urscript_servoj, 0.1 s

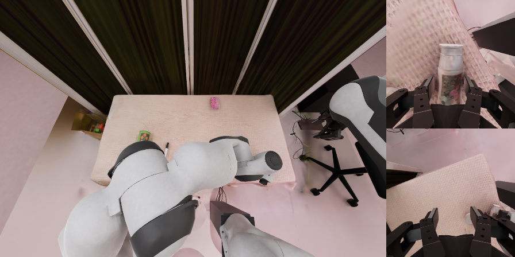R joints -12 -17 -16 -127 -7 114 36, 417 -492 345, 3 -5 -100, -96 27 -4, 50. L joints -37 39 -25 -110 26 143 -4, 287 -298 20, 0 0 -100, -87 50 0, 47. Camera 187 -18 834, 40 2 -92, 4 -100 -1
servoj([-0.2009, -0.2889, -0.2760, -2.2208, -0.1204, 1.9873, 0.6276]) # right
rq_move(106) # right
servoj([-0.6474, 0.6720, -0.4442, -1.9223, 0.4561, 2.4918, -0.0779]) # left
rq_move(115) # left

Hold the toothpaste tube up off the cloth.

rq_move(105) # right
rq_move(238) # left
